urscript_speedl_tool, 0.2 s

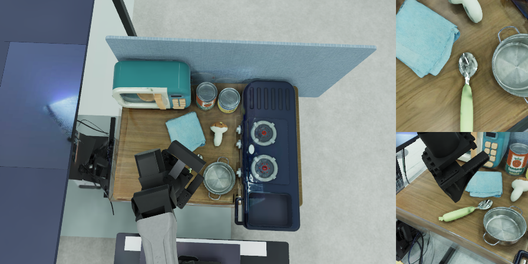R -71 788 30, 25 91 34, 80 1 -60, 74. Camera 894, 0 98 22, 100 0 0

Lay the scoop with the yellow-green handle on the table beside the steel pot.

speedl(in_tool([-0.001, 0.000, 0.001, -0.03, -0.02, 0.00]), a=5)
rq_move(0)
